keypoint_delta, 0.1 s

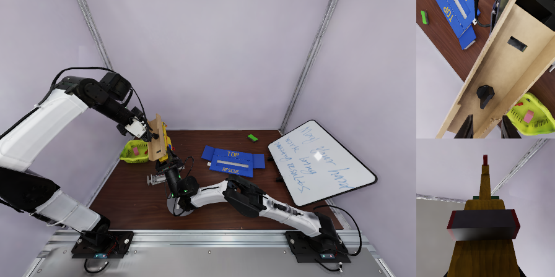R -194 429 445, -38 -56 73, -89 45 -11, 44. L -249 333 463, 37 85 37, -64 53 -56, 29. Camera 651, 0 63 78, 100 1 0

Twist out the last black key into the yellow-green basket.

R500500500461520495539480505 L508512508496502500503497503
